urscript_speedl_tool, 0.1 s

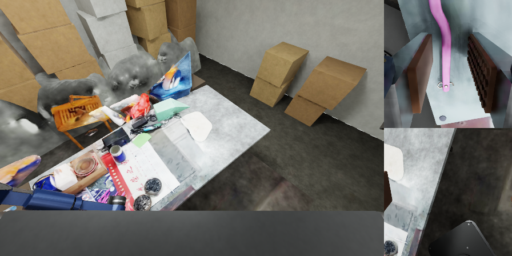R 509 310 226, 1 82 57, 78 34 -51, 75. L -304 1023 92, -1 100 0, -43 0 90, 24. Base. Camera 1049, 0 78 63, 100 0 0

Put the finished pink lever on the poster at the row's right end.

speedl(in_tool([0.000, 0.000, 0.000, 0.00, 0.00, 0.00]), a=5) # right
rq_move(1) # right
speedl(in_tool([-0.001, -0.006, 0.003, 0.00, 0.00, 0.00]), a=5) # left
rq_move(172) # left
set_base([0.000, 0.000, 0.00])
